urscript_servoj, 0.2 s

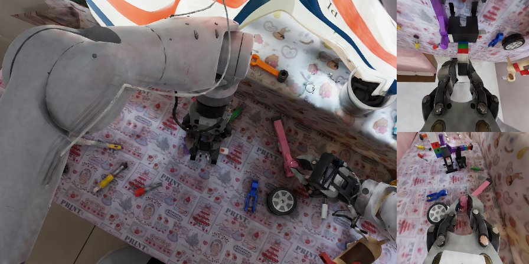R joints 5 -77 -82 -63 -10 -25 -59, 432 -73 73, 6 90 -43, 100 -7 -1, 15. L joints -23 -85 65 -68 -90 29 -63, 363 122 142, -48 -13 -86, 28 -96 -1, 22. Camera 202 52 1030, 20 11 -97, 46 -89 0
servoj([0.0890, -1.3437, -1.4296, -1.1065, -0.1704, -0.4297, -1.0250]) # right
rq_move(222) # right
servoj([-0.4025, -1.4863, 1.1293, -1.1867, -1.5791, 0.5027, -1.1059]) # left
rq_move(209) # left

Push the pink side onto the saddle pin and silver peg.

servoj([0.1848, -1.3397, -1.4065, -1.2733, -0.0854, -0.3408, -0.9518]) # right
rq_move(255) # right
rq_move(255) # left
